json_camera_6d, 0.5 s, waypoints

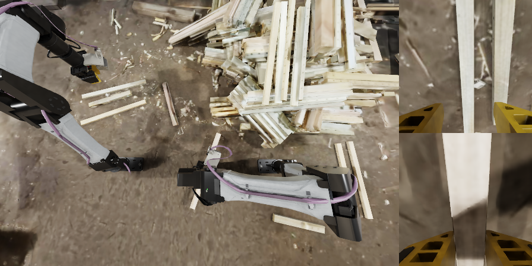R 32 174 534, 1 17 98, 93 35 -7, 23. L -495 -275 541, 1 18 98, 27 95 -18, 42. Camera 606, -1 -16 -99
{"right": {"position": [0.032, 0.174, 0.534], "rotation": [0.355, -0.921, 0.160, 0.935, 0.348, -0.069], "gripper": 0.023}, "left": {"position": [-0.495, -0.275, 0.541], "rotation": [0.964, -0.264, 0.037, 0.267, 0.948, -0.176], "gripper": 0.042}}

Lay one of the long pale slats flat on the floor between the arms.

{"right": {"position": [0.031, 0.175, 0.566], "rotation": [0.351, -0.923, 0.158, 0.936, 0.345, -0.070], "gripper": 0.010}, "left": {"position": [-0.497, -0.263, 0.609], "rotation": [0.964, -0.264, 0.036, 0.266, 0.947, -0.180], "gripper": 0.041}}
